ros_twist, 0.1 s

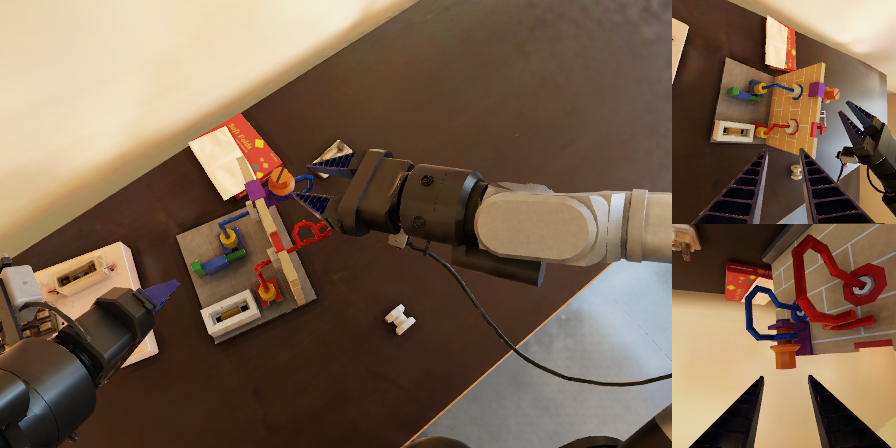R 472 -95 201, 63 61 -48, -66 74 7, 45. L 381 114 252, 52 -49 -70, 17 -74 65, 33. Camera 191 -20 810, 32 -14 -94, -39 -92 0

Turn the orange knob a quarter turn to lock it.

right_twist: {linear: {x: 0.014, y: 0.008, z: 0.006}, angular: {x: 0.98, y: 0.99, z: -0.86}}
right_gripper: {position: 0.046}
left_twist: {linear: {x: 0.000, y: 0.000, z: 0.000}, angular: {x: 0.00, y: 0.00, z: 0.00}}
left_gripper: {position: 0.034}
